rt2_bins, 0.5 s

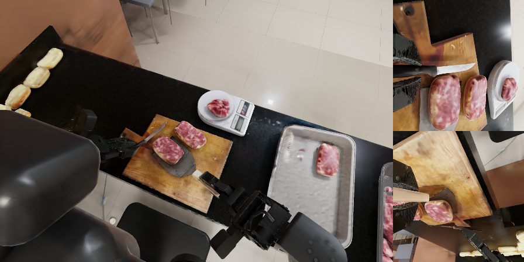R 262 -161 114, 30 75 -59, 22 55 81, 18. L 289 116 66, 57 -47 -68, -43 -87 25, 20. Camera 98 -213 775, 42 18 -89, 38 -92 -1

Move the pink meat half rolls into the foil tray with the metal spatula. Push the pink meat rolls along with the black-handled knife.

0 126 126 137 134 125 128 255 128 130 134 125 121 128 255
